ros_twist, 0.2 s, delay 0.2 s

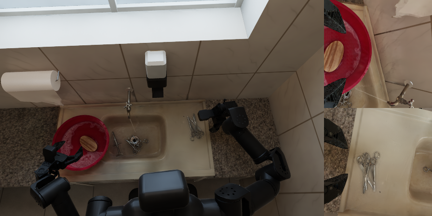R 433 -299 157, -2 17 -99, 99 13 1, 58. L 376 451 212, 76 -28 -58, -36 -93 -2, 95. Camera 70 -10 1346, 38 -2 -92, -8 -100 -1

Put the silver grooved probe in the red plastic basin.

right_twist: {linear: {x: 0.071, y: 0.046, z: -0.073}, angular: {x: -0.34, y: -0.22, z: 1.30}}
right_gripper: {position: 0.041}
left_twist: {linear: {x: 0.000, y: 0.000, z: 0.000}, angular: {x: 0.00, y: 0.00, z: 0.00}}
left_gripper: {position: 0.095}
